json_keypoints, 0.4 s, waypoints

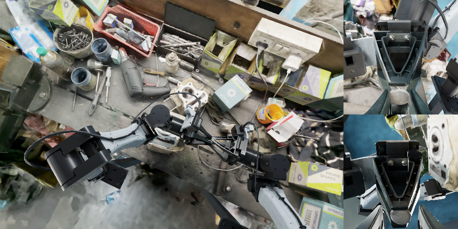R 269 -37 187, -2 100 -1, -36 -2 -93, 34. L 268 -16 189, 3 -100 -2, -93 -3 37, 18. Camera 184 74 844, 17 8 -98, 42 -91 0
{"right": {"points": [271.5, -157.2, 188.0, 279.0, -36.8, 211.8, 259.6, -37.7, 161.7]}, "left": {"points": [263.8, 103.8, 190.5, 249.9, -16.8, 195.6, 285.3, -15.5, 181.7]}}

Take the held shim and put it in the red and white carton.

{"right": {"points": [271.2, -157.7, 189.0, 278.1, -37.3, 211.5, 259.9, -38.1, 164.0]}, "left": {"points": [264.3, 103.9, 190.0, 255.8, -16.4, 193.4, 279.1, -15.7, 184.4]}}
